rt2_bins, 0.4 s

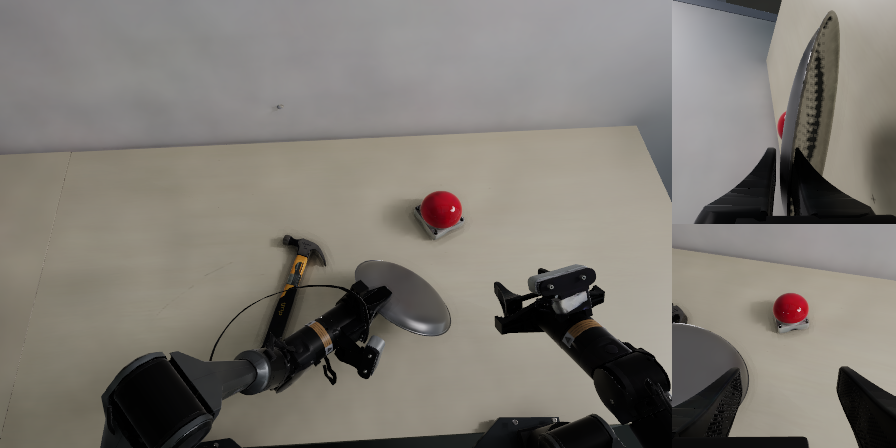R 229 -248 245, 80 18 -57, 23 -97 1, 69. L 250 -36 162, 55 -79 -27, -26 15 -95, 9. Camera -36 60 956, 48 -3 -88, -6 -100 0

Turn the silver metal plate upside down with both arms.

0 128 128 130 128 125 128 76 124 125 104 133 122 122 255
